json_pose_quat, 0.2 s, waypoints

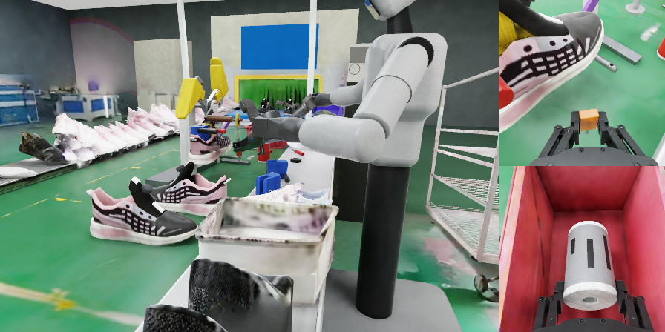R 514 -675 45, 73 3 -69, 3 -100 -1, 56. L 499 41 93, 60 -68 -42, -75 -66 1, 20. Camera 146 1144 328, 27 -93 -25, -96 -28 1
{"right": {"position": [0.514, -0.675, 0.045], "rotation": [0.011, -0.918, -0.011, -0.395], "gripper": 0.056}, "left": {"position": [0.499, 0.041, 0.093], "rotation": [0.224, 0.768, -0.347, 0.489], "gripper": 0.020}}

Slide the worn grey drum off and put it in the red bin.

{"right": {"rotation": [0.012, -0.917, -0.011, -0.398], "gripper": 0.071}, "left": {"position": [0.499, 0.042, 0.093], "gripper": 0.000}}
